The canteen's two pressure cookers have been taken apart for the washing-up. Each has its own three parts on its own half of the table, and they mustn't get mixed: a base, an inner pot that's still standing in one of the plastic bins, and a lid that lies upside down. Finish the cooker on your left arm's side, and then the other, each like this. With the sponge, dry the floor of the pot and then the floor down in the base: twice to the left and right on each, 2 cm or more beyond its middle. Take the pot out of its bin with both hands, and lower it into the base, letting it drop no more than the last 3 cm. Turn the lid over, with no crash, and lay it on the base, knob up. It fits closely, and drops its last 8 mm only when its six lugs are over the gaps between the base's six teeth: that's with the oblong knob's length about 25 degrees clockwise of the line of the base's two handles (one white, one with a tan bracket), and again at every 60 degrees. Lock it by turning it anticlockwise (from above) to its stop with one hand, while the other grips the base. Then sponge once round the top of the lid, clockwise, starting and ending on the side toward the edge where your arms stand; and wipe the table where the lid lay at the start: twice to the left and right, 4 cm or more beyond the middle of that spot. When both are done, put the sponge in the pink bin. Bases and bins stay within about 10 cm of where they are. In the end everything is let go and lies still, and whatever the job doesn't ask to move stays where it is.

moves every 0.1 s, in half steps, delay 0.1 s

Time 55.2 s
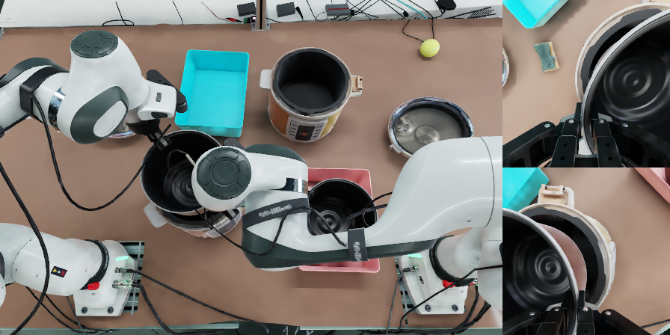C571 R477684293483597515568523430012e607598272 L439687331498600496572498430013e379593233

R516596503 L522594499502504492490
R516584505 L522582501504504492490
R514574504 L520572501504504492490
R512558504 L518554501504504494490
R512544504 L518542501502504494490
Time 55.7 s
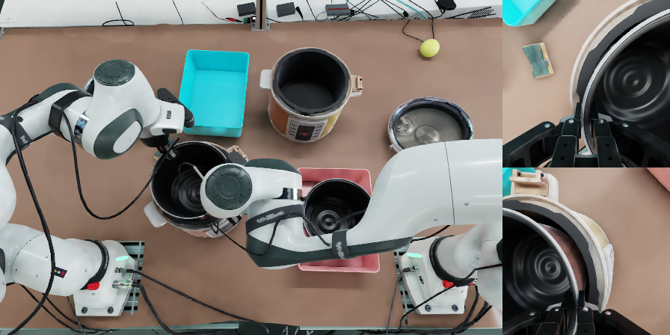C571 R477700293484598515568522430012e604599274 L440703330499600496572498430013e381592237

R510526504 L516524501502504494490
R510514506 L514512502502504494490
R510506506504498500518 L514504502504504494518
R510502506504498500518 L514500502504504494518
R510502506504498500518 L514500502504504494518
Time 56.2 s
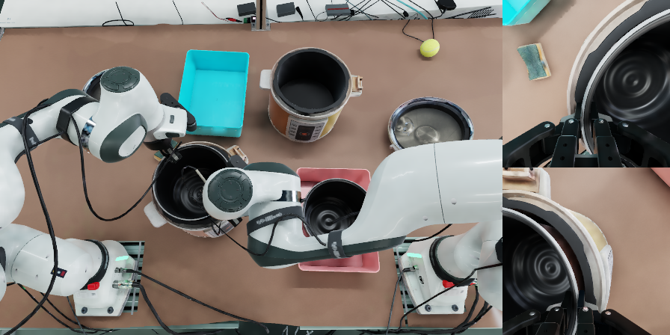C571 R476702293483597515568523430021e603600274 L440706330499600495572497430021e382592239

R516508503502500498509 L512498504504504494510
R526516495 L506498506504504496500
R528518489498498494500 L500498508
R526518487498498494500 L498498506
R524512487 L496498504
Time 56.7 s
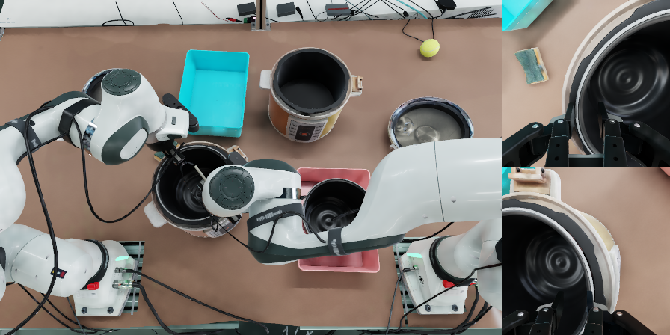C571 R476702295482597516567524430030e603600275 L442706330501600497571497430031e382592239

R518504489 L496498502
R512496490 L496498502
R508492494 L496498502
R510458490 L496462502
R514428486 L496428502
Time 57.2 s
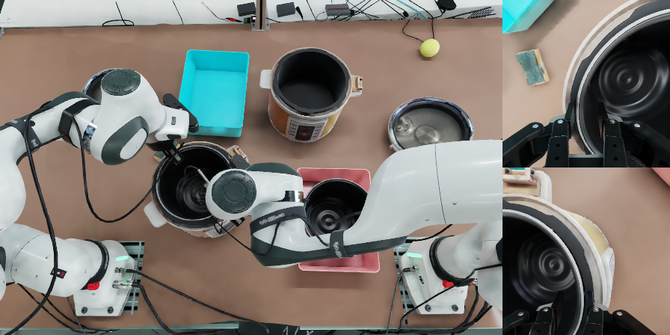C571 R478702294483597516568524431030e604599274 L442706331501600497570497429031e381592239

R516422485 L496416502
R515428482 L496414498
R506456486 L494438496
R500482488 L494462494
R496500492 L492480494
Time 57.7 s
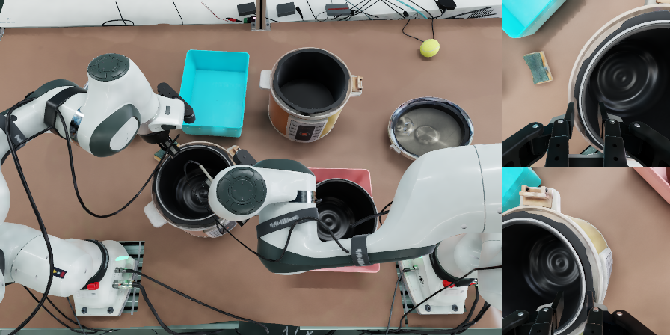C571 R481690293482597518568525431030e610596271 L442695332503600498570497429031e380592236

R494508492 L492488494
R494508492 L492488494
R494508492 L492488494
R492508494 L494488498
R492506498 L496488500
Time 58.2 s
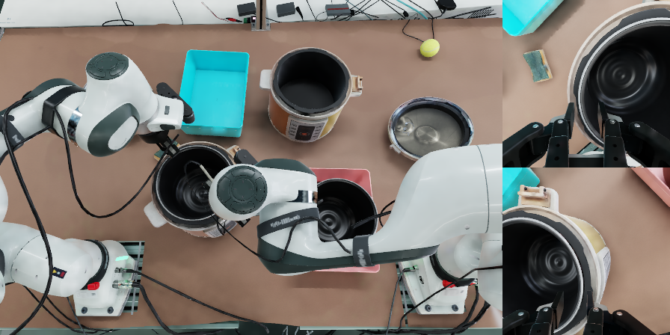C571 R482690292483597516568524431030e610596271 L442695331502600496570496429031e380593235

R490506500 L496492502
R490504502 L496496502
R490502502 L494500502
R492500504 L494502502
R494498504 L496502504
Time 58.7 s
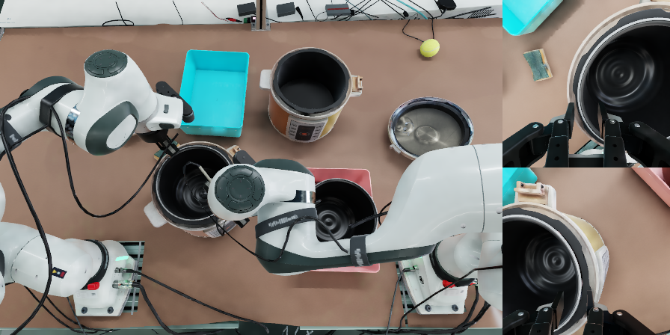C571 R481691291483597515568523431030e609596271 L442693330502600496570496429031e379593234

R498498504 L496502502
L496502502
hold
hold
hold
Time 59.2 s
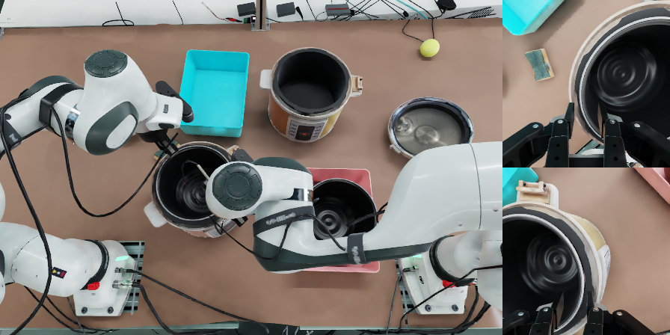C571 R480691292483597515568523431030e608597272 L441693331501600497570497428031e379593235

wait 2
R508482508492496494500 L465508529500496496500
R513464516482492487500 L430512556498492490500
R519446537465484481505 L399518581496490486505
R520436553451478476505 L387524596499490484505
R518440565436472484508 L387528600499492484506
R512448570428470490500 L395534601499492484500
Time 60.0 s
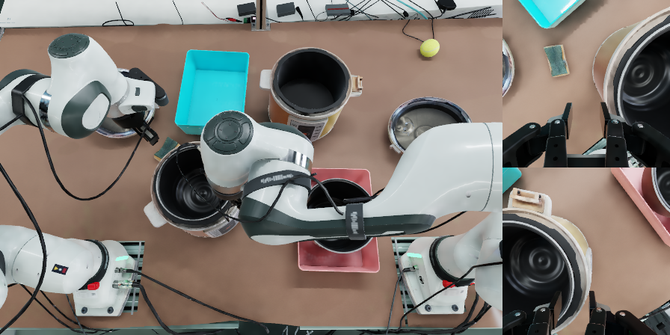C571 R488681297495599490577497436035e607599278 L423694343508600496575491434036e379592237

R508462572422472506507 L399536603496492486500
R506470570419474515500 L401538609494492486500
R508476570423480534507 L400534615494494486505
R510476568425484544500 L400534621494494486505
R516476567432492560507 L400534623494492486507
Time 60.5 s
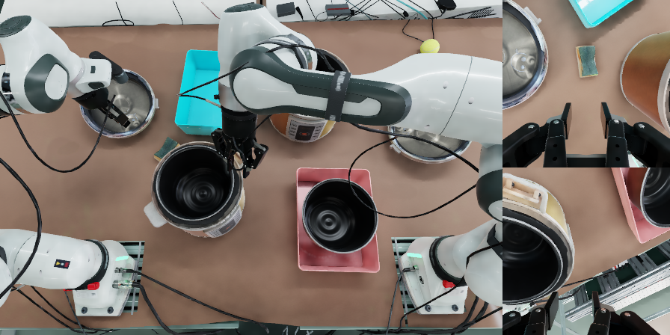C571 R492674311490579440589480459046e605606295 L401697358517598496578484440042e379590249

R520476563438500568500 L402536625495492484500
R524480561447512578507 L404536625493492482500
R530486557455520585500 L404536623493492482500
R534494553469532589507 L402536621491492482500
R536500553479544591500 L400536623491492482500
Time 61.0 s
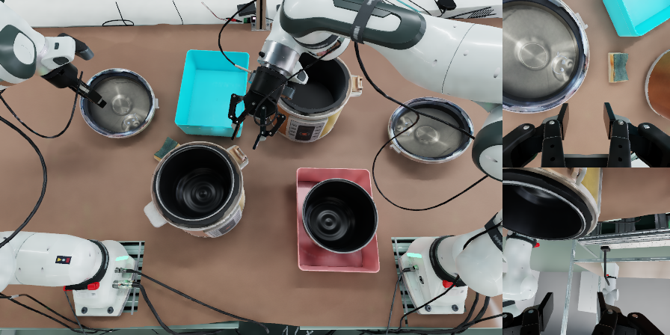C571 R495666326453534418588518457053e614608307 L379700376526597496581476446044e377591269

R538504551493560590507 L400536623493492482507
R545506547503572586500 L398538625493492482507
R547510545517586581507 L400548623493492482509
R551512544526596573500 L402556623493492482500
R551518540536604559507 L412580615493492482500
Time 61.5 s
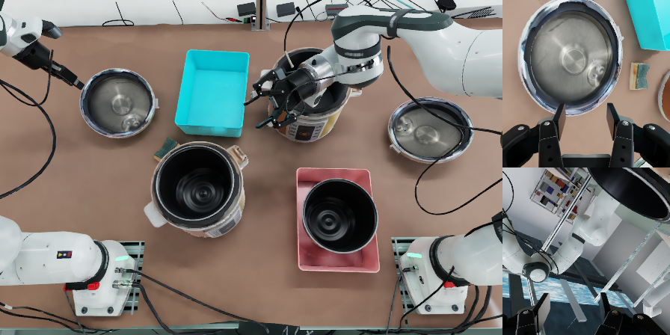C571 R500660342415482450529563428063e624604306 L357703394535594494582467454053e373598291

R553520538540608549500 L420600610493494482500
R547522520533588529505 L445618586493496484500
R542520505526566513500 L468628569494498486500
R532516495516542503500 L488610552496498488500
R526510491512528498500 L503588540498500488500
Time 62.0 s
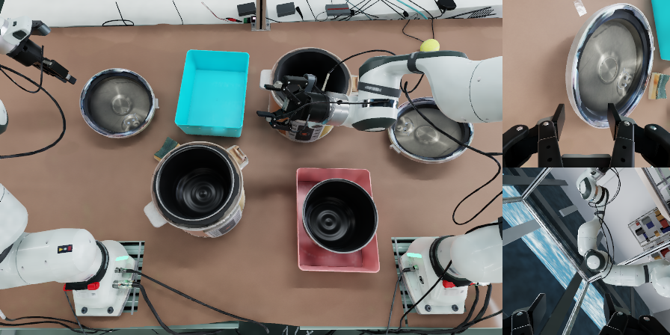C571 R505661351408461496470577443069e627600300 L344720405541591492582459460053e366610310

R520510487506514494500 L509556532502500490500
R517512483502506492500 L511532528504500492500
R515514480498502492500 L511520524504500494500
R515516478496502492500 L511518522504502494500
R515516478496500492500 L513520520504502494500
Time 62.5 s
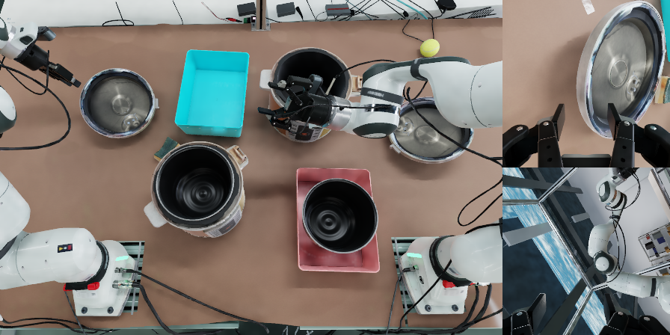C571 R506660352409459500465578448069e627599298 L344724406543590491582458460053e365614314

R515518476496500492500 L513522518502502494500
R513514478496500492500 L509522516
R511508484498500492500 L504520514
R506504492 L500514510
L498506506
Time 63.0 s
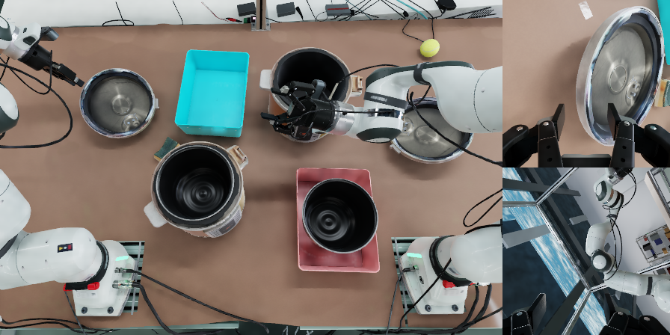C571 R508662349408462500467579448069e627597295 L346727408545589492580456459053e364616316

R498502506
R496502508 L500494500
R496502506 L502494496
R496502506 L502494496
R496502506 L504496494
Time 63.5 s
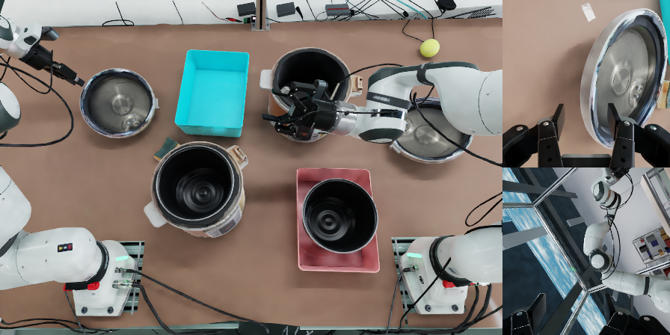C571 R508662349407463501469579447069e628596293 L345727409545589492580456459053e364617317

R496502506 L504496494
R496502506 L502496494
R496500506 L502496494
R496502504 L502496494
R496502502 L502496494
R496504502 L502496496
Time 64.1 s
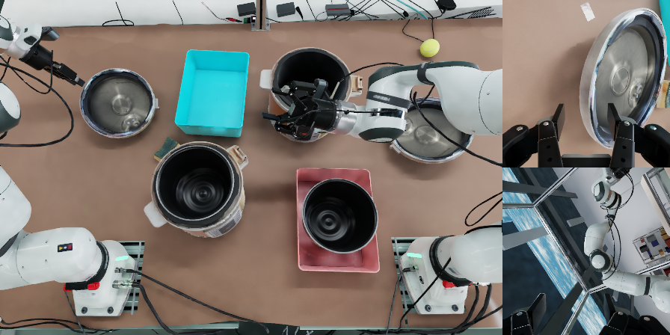C571 R508661349407463501468579447069e628597294 L345727409545589492580456459053e364617317

R496504500 L502496496
R496504500 L502496496
R498504500 L502498496
R498504500 L500500496
R498502498 L500502496
L500502496
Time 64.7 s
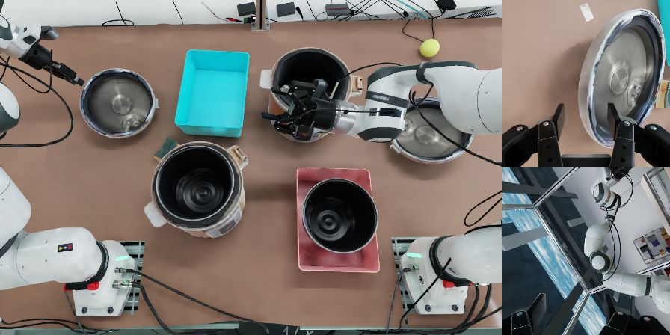C571 R508662350407463501468579447069e628597294 L346727409545589492580456459053e364617316

R498498496
R500498496
R500498496
R500500496
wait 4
L514530498
L528558497
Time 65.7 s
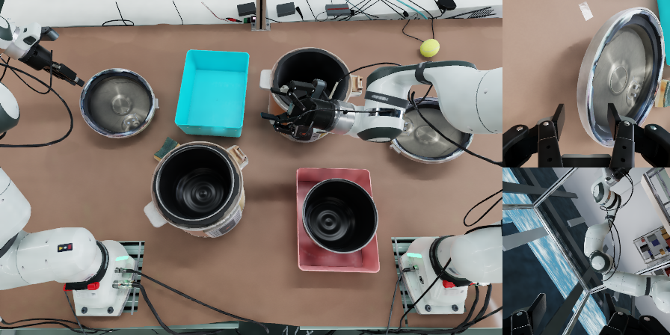C571 R507662350407463501468579447069e627597295 L346727408545589492580456459053e364616316

L532568497
L532566499
L522552503
L514540508
L506526512
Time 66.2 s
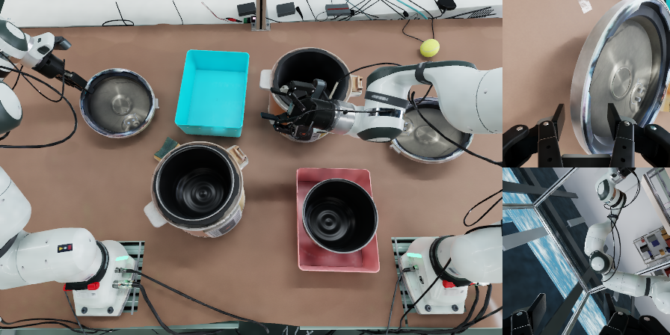C571 R507662350407463501468579447069e627597295 L351736406544589491580456460053e365616317

L500518514
L499516516504500498460
L499516516504500498460
L499516516504500500460
L500516514502500498465
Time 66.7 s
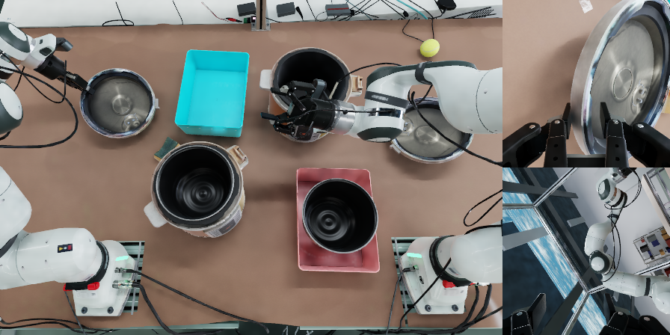C571 R507662350407463501468579447069e627597295 L351736407544590492581457460022e366617317

L504512508500502498479
L504510504500502498479
L504510504500502498479
L504508504
L504508504
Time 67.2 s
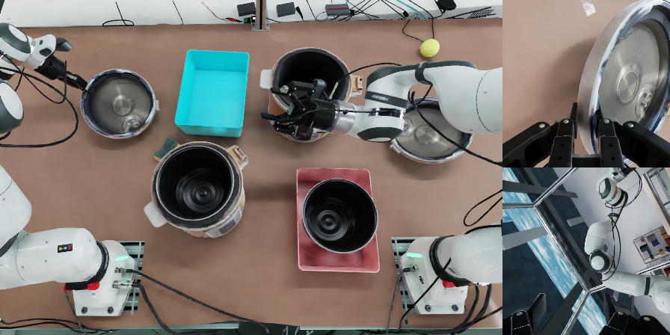C571 R507662349407463501468579447069e627597295 L350737408545589494580457459021e365617317

L504506502
L506502500
L500470502501498518490
L496438504505496538490
L492412506510492554490
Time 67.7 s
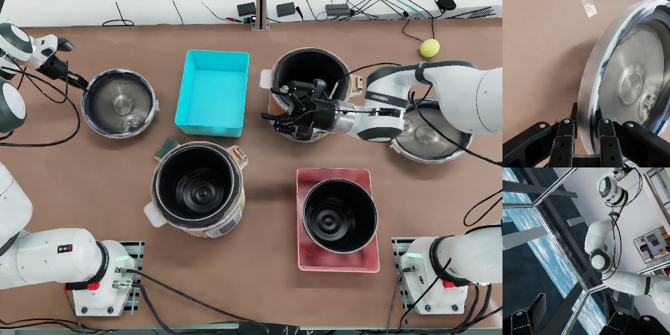C571 R507662349407463501468579447069e627597295 L351738409541591493582460458020e368616317

L488386502514490564490
L484370495520488569490
L480364489522488567490
L482360485524490565490
L487356484524490563490
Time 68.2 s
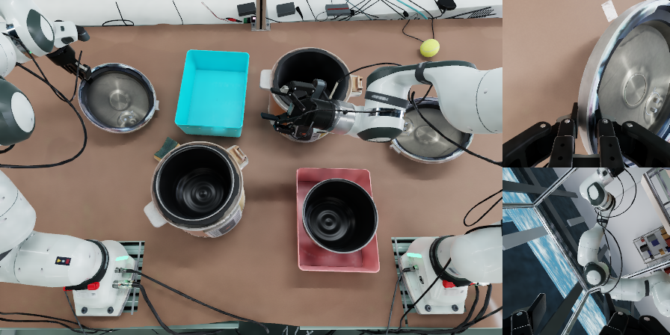C571 R507662349407463501468579447069e627597295 L352724412500600499592500460020e380607308

L489384484519492543490
L490412486515496522490
L486436490514498508490
L478446493512498504490
L478444497512498504490
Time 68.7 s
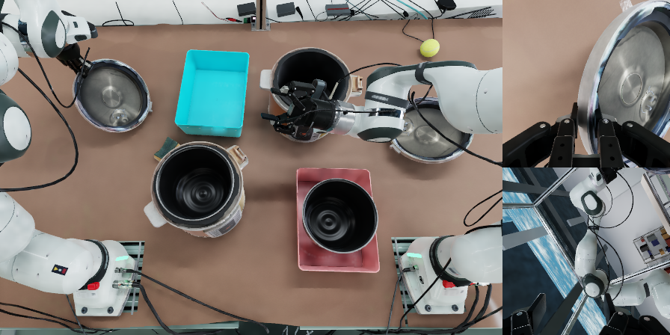C571 R507662349407463501468579447069e627597295 L353716410483598502591517462020e384602301

L482442499512498504490
L486444500512500504490
L492450500510500500490
L500458502508500498490
L504468502506500498490
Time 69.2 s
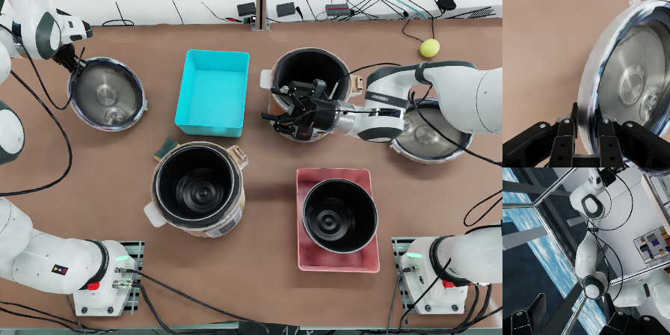C571 R507662349407463501468579447069e627597295 L350712410480598506591520464020e383600298

L504482504
L504496504
L504506506
L504508506
L502508508
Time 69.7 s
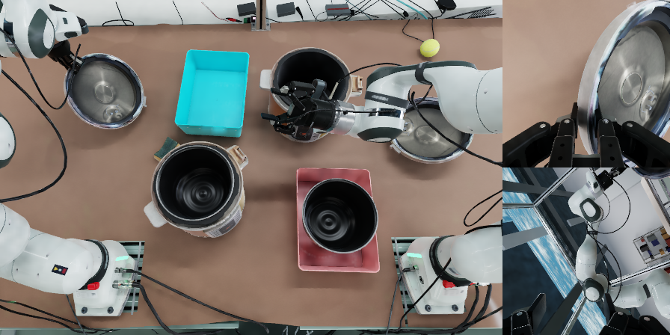C571 R507662349407463501468579447069e627597295 L351709409481598507591520464020e382598295

L500506508
L498504508
L496504508
L494504508
L496504508
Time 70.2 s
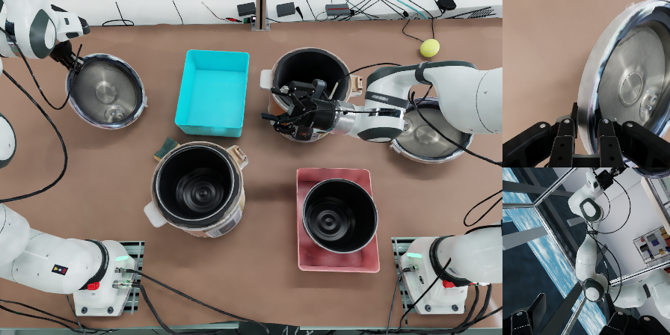C571 R507662349407463501468579447069e627597295 L351709409481598508591521464020e382598295

L496502508
L498500506
L500498506
L500496504
L500496502
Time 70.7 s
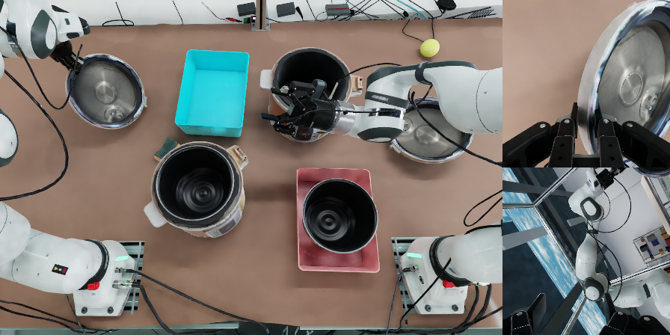C571 R507662349407463501468579447069e627597295 L350710410480598508591521464020e382599296

hold
hold
hold
L500502496
L502502496
L502500496
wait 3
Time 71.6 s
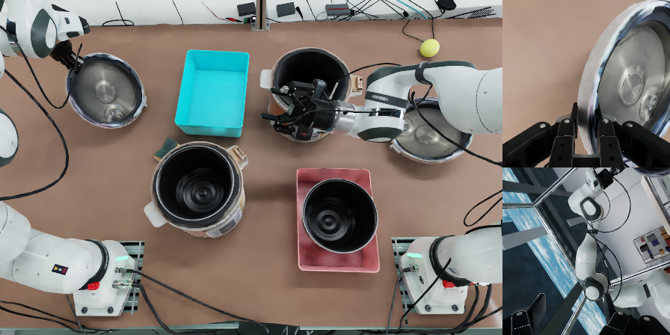C571 R507662349407463501468579447069e627597295 L350709410480598507591521464020e382599296

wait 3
L504456498498512498490
L510412496498524498490
L526378489498536496490
L543356477498544494490
L567362460498546494490
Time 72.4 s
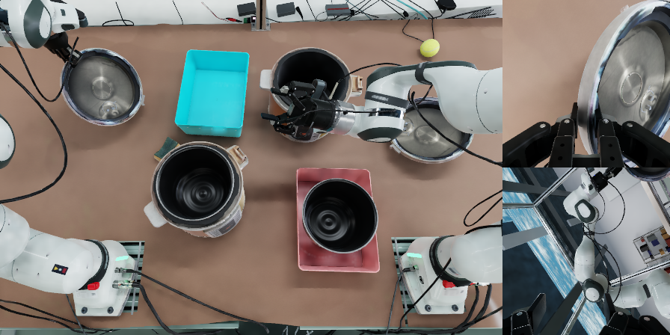C571 R507662349407463501468579447069e627597295 L353697411482598508586520452020e382597292

L584378447498546496490
L602404439498546496490
L616424436498546496490
L624440432498544496490
L624448430498544498490
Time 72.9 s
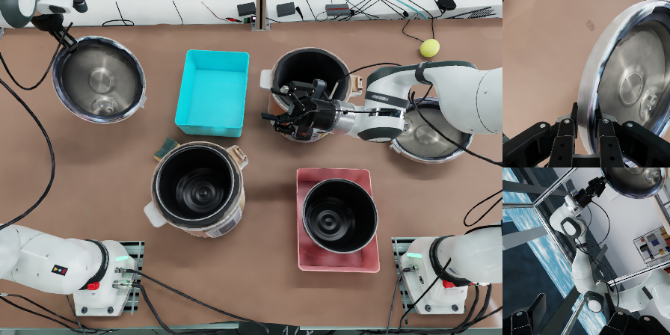C571 R507662349407463500468579447069e627597295 L371676404487599511571517431020e380592278

L622450430500544498490
L620448430500544498490
L618446432500544496490
L618444432500544498490
L618444434500544496490
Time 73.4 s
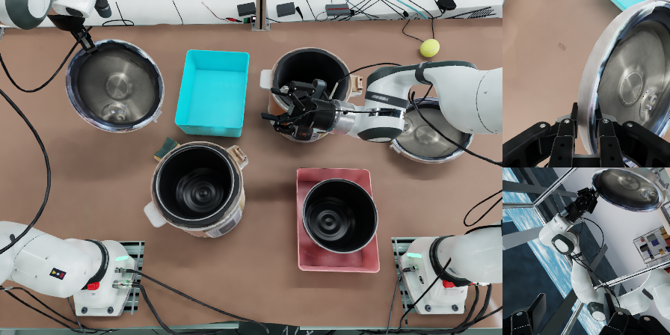C571 R507662349407463500468579447069e627597295 L394665394490599513552516416020e380590267

L620446434500544496490
L620446436500544496490
L622446438500544496490
L624444440500542494490
L626440442498542494490
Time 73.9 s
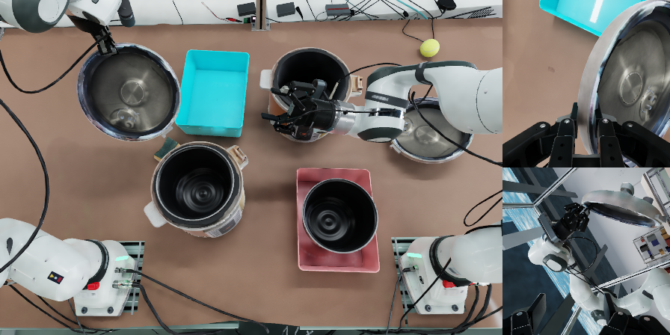C571 R507662349407463501468579447069e627597295 L416655383492598516529517406020e379589260

L628438444498542492490
L630438446498544492490
L630438448500544492490
L630440448500544494490
L630440448500544494490
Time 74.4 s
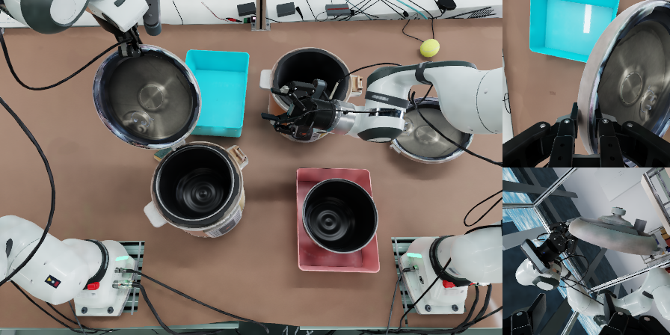C571 R507662349407463501468579447069e627597295 L438643373497598518505518402020e380589258

L630440450498544494490
L632440452498542494490
L633440456498542496490
L637444462498542496490
L643446467498544496490
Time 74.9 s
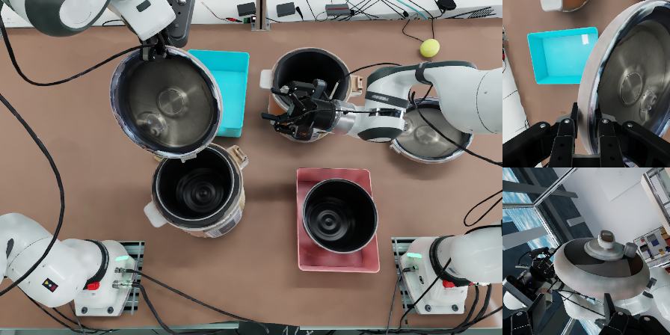C571 R507662349407463501468579447069e627597295 L459630361502598521481521404020e383589258

L635454474496540496490
L627458480496538496490
L602470489496530496490
L582480497496524496490
L556490506496516496490
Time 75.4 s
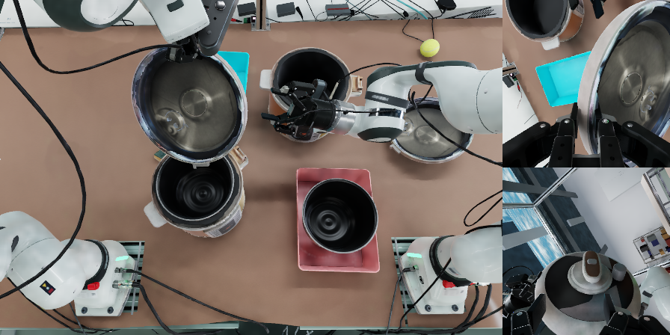C571 R507662349407463501468579447069e627597295 L477622354506598521464522409020e388590262

L538498509494512496490
L528504511494510496490
L526506509496508496490
L526506509496508496490
L526506509496506496490
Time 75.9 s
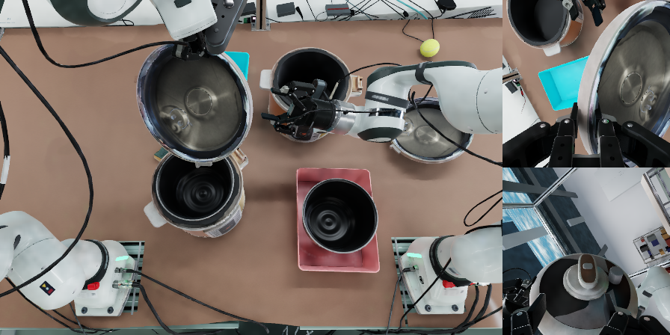C571 R507662349407463501468579447069e627597295 L479621354506598521461521410020e390590265

L524506509496506496490
L520504509
L512502508
L506498504
hold
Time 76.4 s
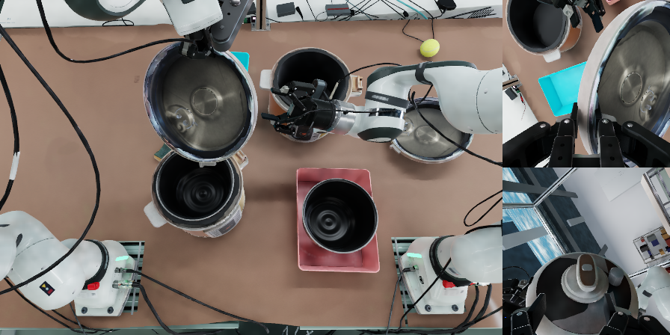C571 R507662349407463501468579447069e627597295 L482622356508598518459520411020e392591267

L498496498
L498498498
L496500498
L496502498
L496502498
L496502498
L496502496
L496502496
R464496487494504510500 L496502496
R427494472487506518500 L496502496
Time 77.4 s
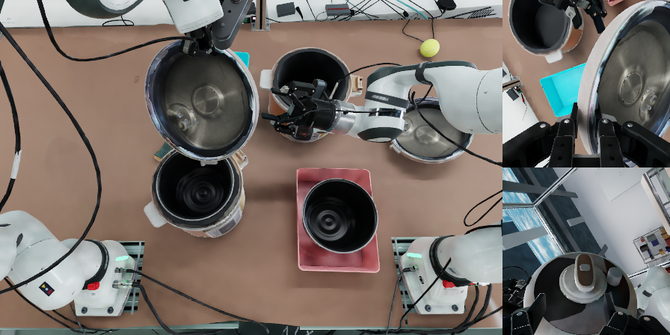C571 R507662349407463501468579447069e627597295 L482621356508598519459520411020e392591267

R393478477487506518500 L496502496
R372472486492504514500 L496502496
R362464508496504508500 L496500496
R359458528496504504500 L496500498
R379468532498506502500
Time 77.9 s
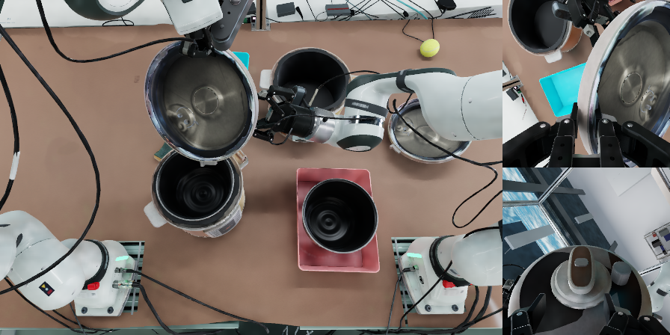C571 R490653343410457503463574444069e623598295 L482621355508598519459520411020e392591267

R403480531496506502500
R429496528494504504500
R447508526494504504500
R461516525494504502500
R467518523494506502500
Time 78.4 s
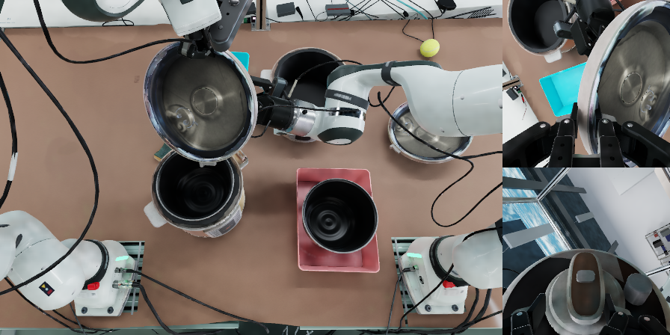C571 R480648345410456503462574445069e620600297 L482621355508598519459521411020e391591266

R471518519494504502460
R471516517496504500460
R472516515496504500460
R475504519498504504460 L502504496
R481498517498504504460 L504506494
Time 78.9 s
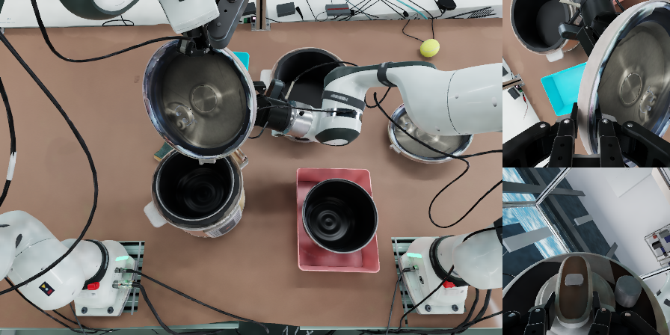C571 R478651345410457504463574444043e619601299 L481621357509598519459521411020e391590266

R486498514498504504460 L508504492
R492498512498502502460 L510504488
R498496508 L512504488
R502496508 L514504488
R502496508 L514504488
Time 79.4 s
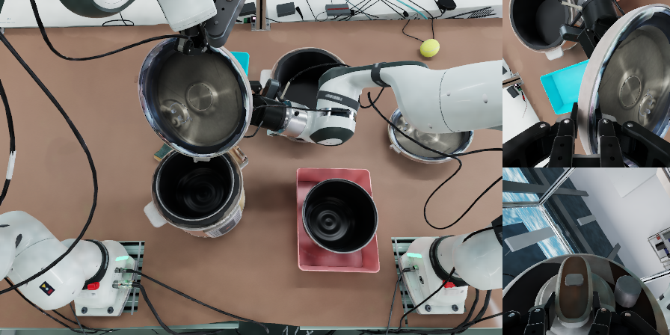C571 R476651346410456505461574445043e617603301 L480621357508598519460521411020e391590266

R502496508 L514504488
R502496506 L514504488
R502496506 L514504488
R502496506 L514504488
R502496506 L514504488
R502496506 L514504488
R502496506 L514504488
R502496508 L514504488
R502496506 L514504488
R502496506 L514504488
R502496506 L514504488
R502496508 L514504488
R502496506 L514504488
R502496506 L514504488
R502496506496500500517 L514504488
R502496506496500500517 L514504488
R502496506496500500517 L514504488
R504498504498500500512 L512502490
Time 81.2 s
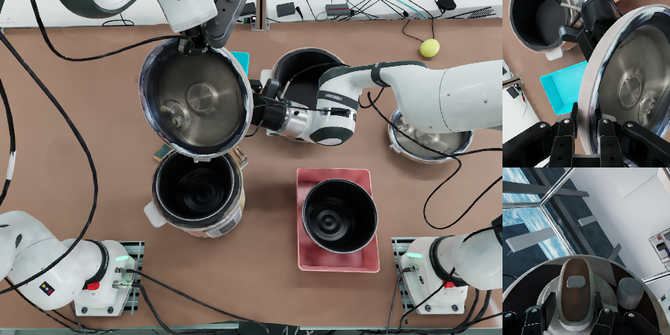C571 R476650348411455506460573445060e617603301 L482621355509598519458521411020e391590266

R506504496
R506504494 L494500510
R506504494 L492500512
R506504492 L492500512
R506504492 L492500512
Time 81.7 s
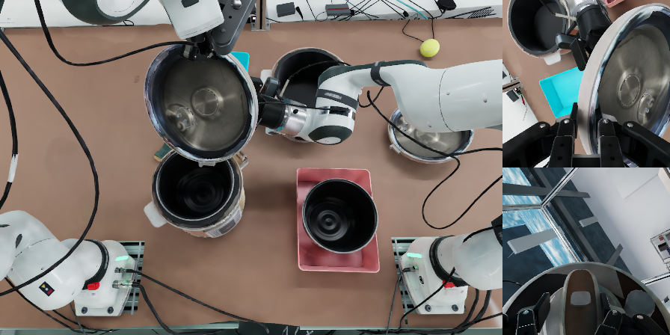C571 R476650348411455506460573444060e617603301 L483622354509598519458521411020e391591266

R506504492 L494498510
R506504492 L496498508
R506502492 L498496504
R506502494 L500496502
R506500494 L500494500
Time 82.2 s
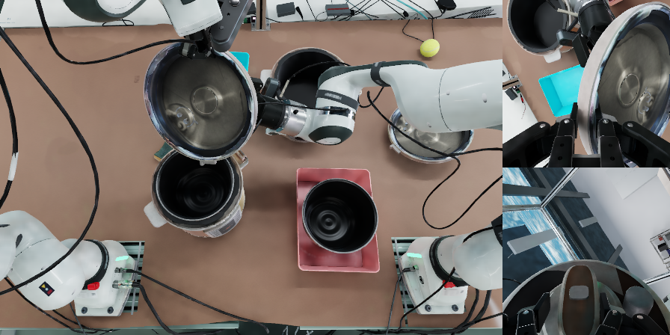C571 R476651348410456506460573444060e617603301 L482622355508598518459520411020e391591266

R506498494 L500494500
R506496496 L500494500
R504496496 L500494500
R504496498
R504498498
